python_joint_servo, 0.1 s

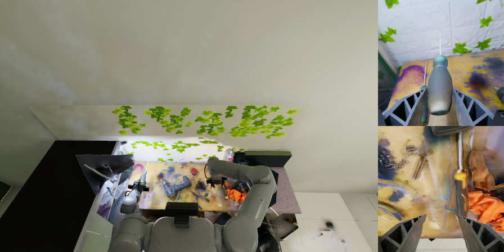R joints -4 -53 -32 -88 155 40 -60, 377 -204 102, -11 -19 -98, 16 -97 17, 40. L joints 121 -65 -101 -109 -17 21 -5, 401 337 128, 86 1 -51, -7 -99 -14, 31. Camera -103 -43 1277, 67 4 -74, 3 -100 -3
right.servo_j([-0.072, -0.927, -0.562, -1.542, 2.702, 0.707, -1.040])
right.gripper.move(0.040)
left.servo_j([2.107, -1.127, -1.763, -1.897, -0.300, 0.367, -0.081])
left.gripper.move(0.031)

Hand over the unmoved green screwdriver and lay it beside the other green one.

right.servo_j([-0.094, -0.830, -0.568, -1.468, 2.583, 0.910, -0.878])
right.gripper.move(0.039)
left.servo_j([2.047, -1.069, -1.846, -1.781, -0.362, 0.410, -0.142])
left.gripper.move(0.000)
